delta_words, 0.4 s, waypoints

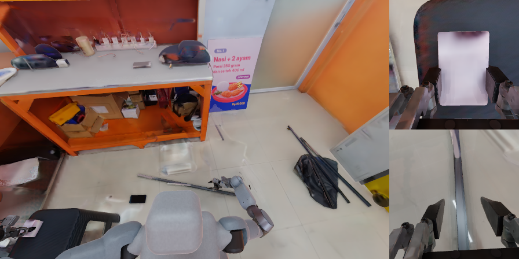R 149 1398 474, -70 70 14, 19 0 98, 51. L -872 982 99, 0 95 30, 100 0 0, 43. Camera 1510, 1 78 63, 100 -2 0

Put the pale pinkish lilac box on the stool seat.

R away 1 tipaway 0 close 1 L right 1 down 2 away 2 tipaway 0 open 45
